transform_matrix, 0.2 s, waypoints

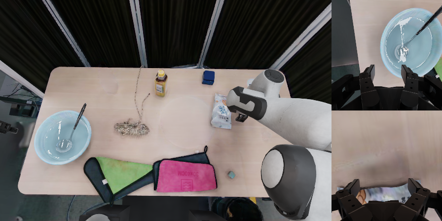R 579 -382 48, -3 1 -100, -98 17 3, 85. L 367 605 230, -1 -25 -97, -1 -97 25, 48. Camera 215 -20 912, 37 2 -93, 6 -100 1
right matrix: -0.173 -0.985 -0.028 0.579 -0.985 0.172 0.008 -0.382 -0.003 0.029 -1.000 0.048; gripper: 0.085
left matrix: 1.000 -0.007 -0.011 0.367 -0.009 -0.968 -0.253 0.605 -0.009 0.253 -0.968 0.230; gripper: 0.048

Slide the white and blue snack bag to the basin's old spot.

right matrix: -0.154 -0.988 -0.001 0.584 -0.988 0.154 0.000 -0.387 0.000 0.001 -1.000 0.024
left matrix: 1.000 -0.020 -0.011 0.367 -0.022 -0.967 -0.254 0.605 -0.006 0.254 -0.967 0.230; gripper: 0.049
